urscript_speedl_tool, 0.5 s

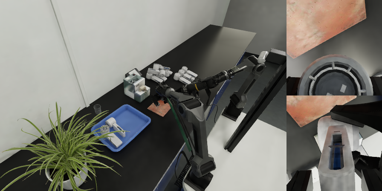R 239 668 844, -75 59 30, -61 -42 -68, 33. L 158 736 867, 21 78 59, -53 -42 74, 55. Camera 842, 0 64 77, 100 0 0

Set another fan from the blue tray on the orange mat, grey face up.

speedl(in_tool([-0.001, 0.001, -0.016, 0.00, 0.00, 0.00]), a=5) # right
rq_move(162) # right
speedl(in_tool([0.002, 0.000, 0.000, 0.00, 0.00, 0.00]), a=5) # left
rq_move(218) # left
